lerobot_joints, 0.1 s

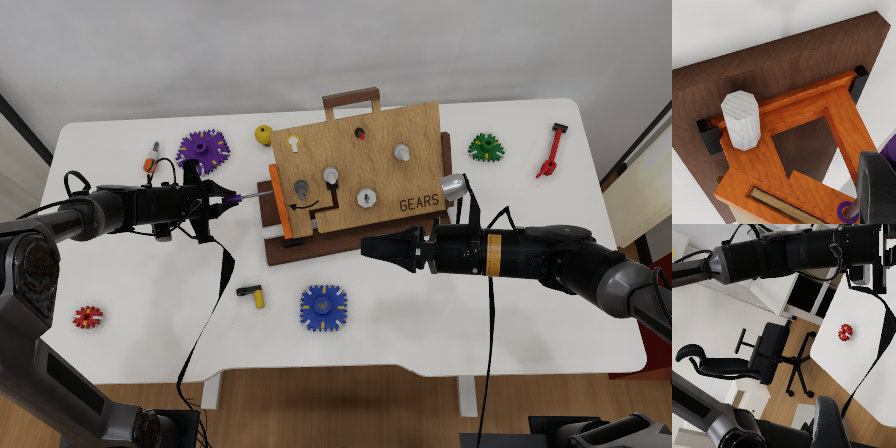R joints 19 85 -35 -77 -63 108, 234 -24 320, 13 97 -20, 39 -23 -89, 39. L joints 8 110 -52 -77 32 -20, 401 240 132, 44 -50 -75, 90 19 39, 13. Camera 14 -10 873, 41 6 -91, 2 -100 -6
{"right_j1.pos": 18.6, "right_j2.pos": 85.2, "right_j3.pos": -35.5, "right_j4.pos": -77.5, "right_j5.pos": -63.1, "right_j6.pos": 108.3, "right_grip.pos": 39, "left_j1.pos": 7.9, "left_j2.pos": 110.4, "left_j3.pos": -52.0, "left_j4.pos": -77.0, "left_j5.pos": 32.0, "left_j6.pos": -20.0, "left_grip.pos": 13}

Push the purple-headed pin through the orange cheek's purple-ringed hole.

{"right_j1.pos": 18.6, "right_j2.pos": 85.2, "right_j3.pos": -35.5, "right_j4.pos": -77.5, "right_j5.pos": -63.1, "right_j6.pos": 108.3, "right_grip.pos": 40, "left_j1.pos": 7.3, "left_j2.pos": 110.7, "left_j3.pos": -52.3, "left_j4.pos": -77.0, "left_j5.pos": 31.8, "left_j6.pos": -20.8, "left_grip.pos": 0}
